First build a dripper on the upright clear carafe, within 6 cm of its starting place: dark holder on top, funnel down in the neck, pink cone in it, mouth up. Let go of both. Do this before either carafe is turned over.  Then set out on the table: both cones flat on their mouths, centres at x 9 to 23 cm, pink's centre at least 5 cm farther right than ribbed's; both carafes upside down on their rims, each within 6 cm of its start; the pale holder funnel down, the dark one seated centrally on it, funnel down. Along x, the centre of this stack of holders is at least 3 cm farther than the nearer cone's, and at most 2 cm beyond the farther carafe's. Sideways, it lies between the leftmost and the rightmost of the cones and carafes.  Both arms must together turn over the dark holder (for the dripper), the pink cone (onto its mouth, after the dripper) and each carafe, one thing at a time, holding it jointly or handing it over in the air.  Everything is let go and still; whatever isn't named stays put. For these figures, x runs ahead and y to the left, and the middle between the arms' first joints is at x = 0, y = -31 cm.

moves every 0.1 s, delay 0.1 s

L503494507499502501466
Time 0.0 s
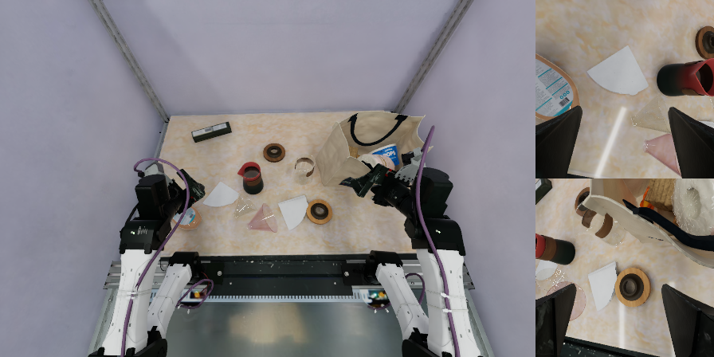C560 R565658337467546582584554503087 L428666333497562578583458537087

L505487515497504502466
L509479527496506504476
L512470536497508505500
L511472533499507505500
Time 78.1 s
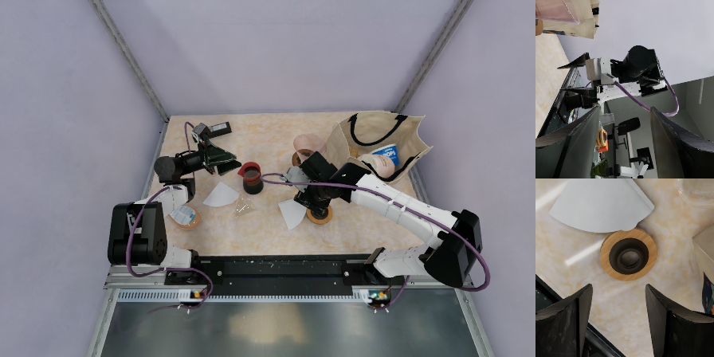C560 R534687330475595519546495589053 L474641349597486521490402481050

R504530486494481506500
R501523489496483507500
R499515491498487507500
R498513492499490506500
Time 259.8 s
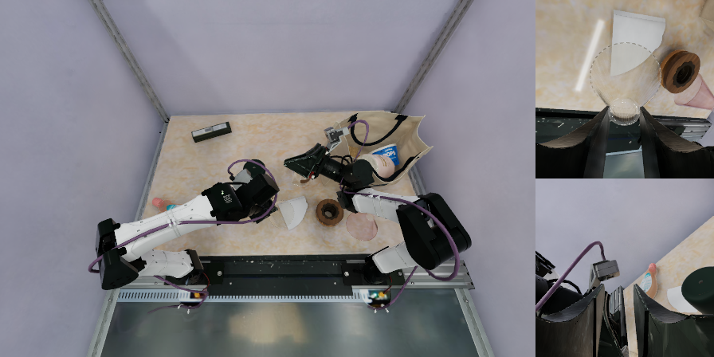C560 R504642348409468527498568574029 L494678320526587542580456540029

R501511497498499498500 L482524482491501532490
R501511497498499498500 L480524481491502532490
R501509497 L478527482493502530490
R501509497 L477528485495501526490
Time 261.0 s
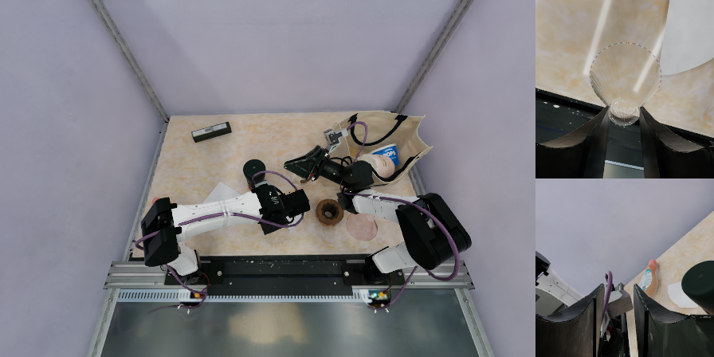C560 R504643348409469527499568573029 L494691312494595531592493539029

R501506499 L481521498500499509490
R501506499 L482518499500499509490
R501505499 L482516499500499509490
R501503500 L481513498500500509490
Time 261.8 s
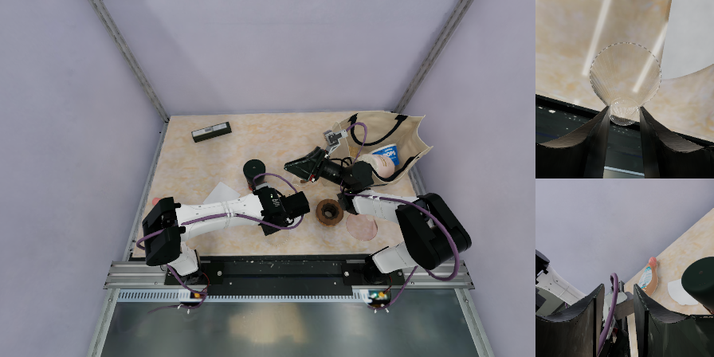C560 R504645347408470527499569572029 L495694312494595531592493539029

L480511497499500509490
L480511497499500509490
L479510498499499509490
L479510497499500509490
L479510497499500509490
L479510497499500510490
L479510497499500509490
L479510497499500509490
L479510497499500509490
L480510496499500509490
L480510496499500509490
L482509497500500509490
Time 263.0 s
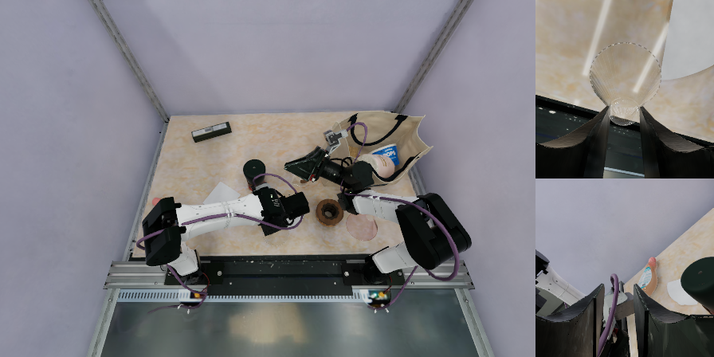C560 R505645347408470527499569572029 L494694312494595531592493539029

L484507499500500508490
L484507499500500507490
L484507499500500507490
L484507498500500507490
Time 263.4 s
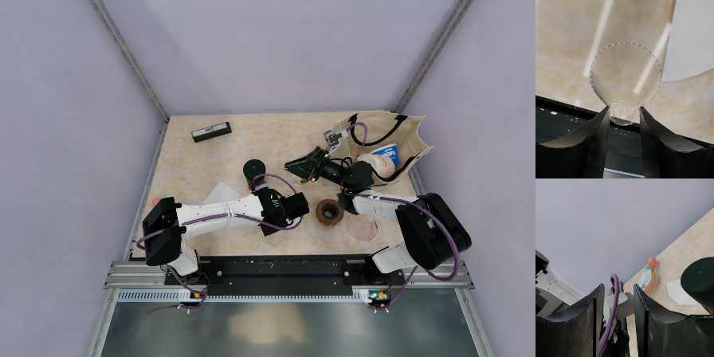C560 R505645347408470527499569572029 L494695312493595531592494539029

L485506498500500507490
L485506499500499507490
L485506499500499507490
L485506499499500507525
L485506499500500507525
L486506499500500507524
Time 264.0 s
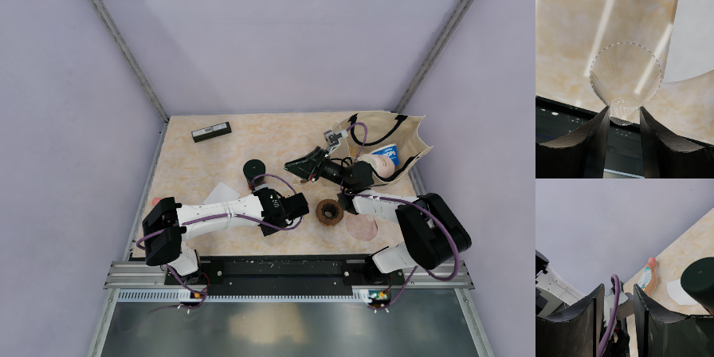C560 R505645347408470527499569573029 L494695312493595531592494539040

L486506498500500507500
L486506498499499507500
L486506499499499507500
L486506499499500507500
L486506498499500507500
L486506498499500507500
L486501498499500506500
L486497498499500506500
L486490498499500506500
L487482497499500506500
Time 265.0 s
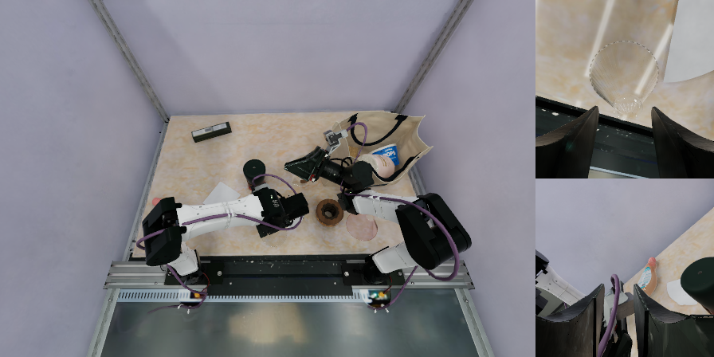C560 R505645347408470527499569573029 L493695312492595531592495539053

L488472498500500506500
L488466498500500505500
L485465497499500506500
L482466497499500507500
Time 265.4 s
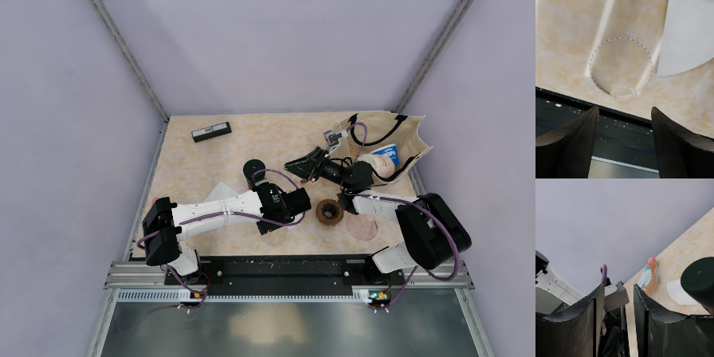C560 R505645347408470527499569572029 L494687313493595531592494539053

L481476496499500507500
L481487496499500507500
L481496496499500507500
L483497497499500506500
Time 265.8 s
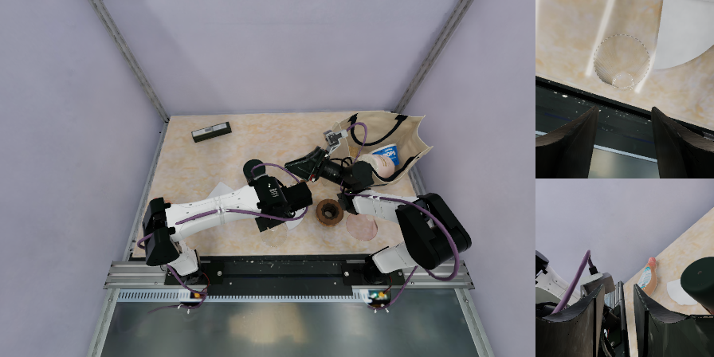C560 R505645347408470527499569572029 L494681313492595531592495539053

L485497497500499505500
L486497498500499505500
L487497498500500505500
L487497498500500505500
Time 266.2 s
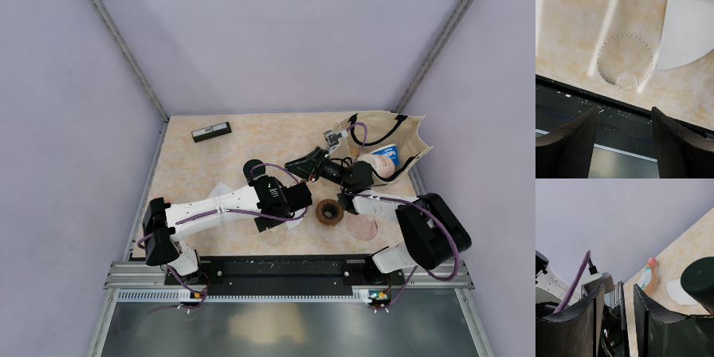C560 R505645347408470527499569572029 L493681312491595530592496539053

L487497498500500505500
L487497498500500504500
L488497498500500504500
L488497498500500504500
L488497498500500504500
L488497498500500504500
L488497498500500504500
L489497499500500504500
L491497499
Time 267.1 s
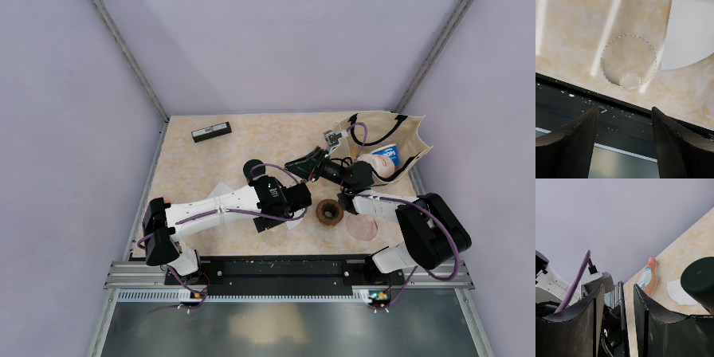C560 R505645347408470527499569572029 L491681312489595530592499539053

L494497500
L496497500
L497498501
L498498501
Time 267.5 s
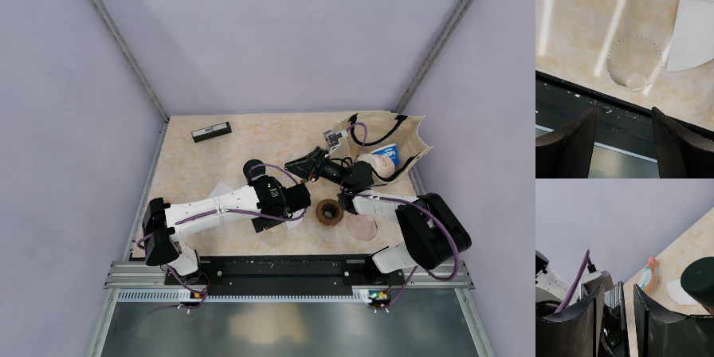C560 R505645347408470527499569572029 L490681312487595530592500539053

L498498501
L499498501
L499498501
L499498501
L499498501
L499498501
L499498501
L499498500
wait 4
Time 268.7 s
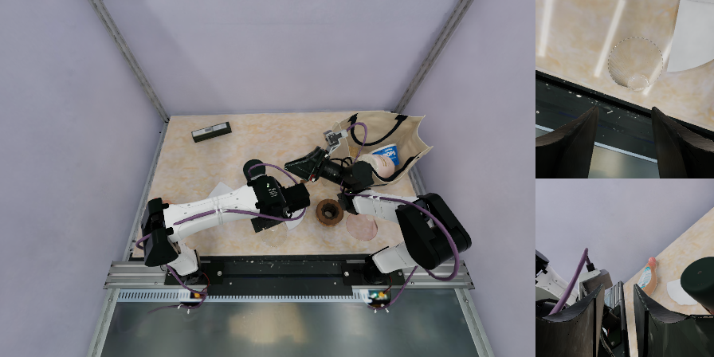C560 R505645347408470527499569572029 L490680312487594530592500539053

hold
hold
hold
hold
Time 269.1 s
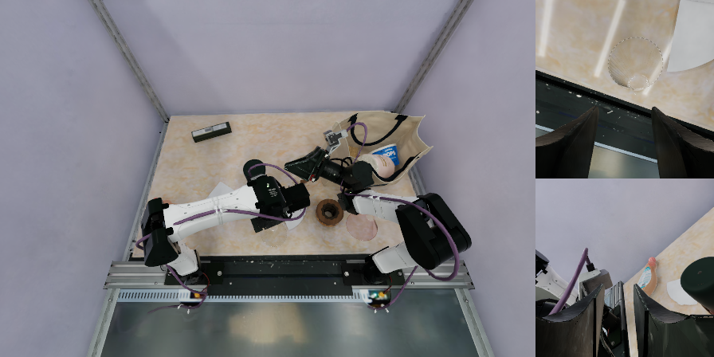C560 R505645347408470527499569572029 L490680312487594530592500539053

done
